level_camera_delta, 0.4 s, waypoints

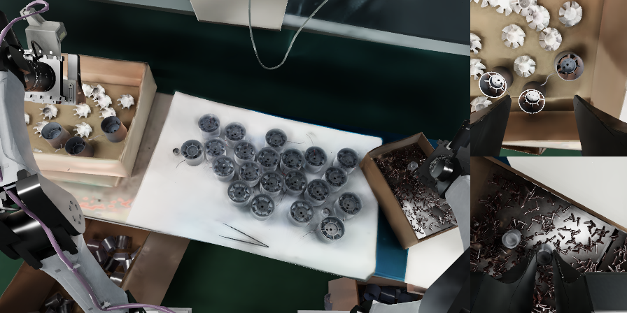R 452 737 278, 40 80 44, 76 -1 -65, 16. L -372 623 425, 7 83 56, 99 0 -11, 66. Camera 814, 0 91 41, 100 0 0

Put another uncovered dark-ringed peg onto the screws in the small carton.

R500509500498498502484 L500500500500500500501
